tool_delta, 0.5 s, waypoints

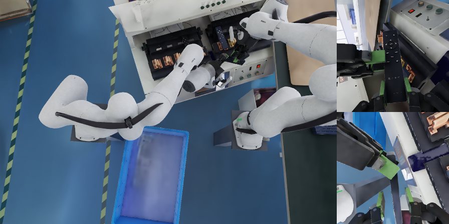R 374 1085 536, -31 90 -32, -6 32 95, 42. L 317 1087 532, 64 44 63, -31 90 -31, 35. Camera 1258, 1 98 20, 100 -1 0

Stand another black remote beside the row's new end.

R501501510499500500458 L500500500500500500479
